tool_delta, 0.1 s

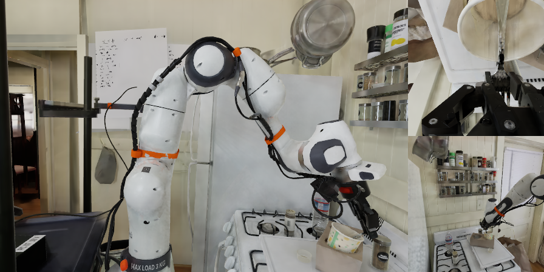R 506 310 621, 39 92 -8, 20 0 98, 27. Camera 479, 0 8 100, 100 -5 0

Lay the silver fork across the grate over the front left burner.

R498500499500500500473
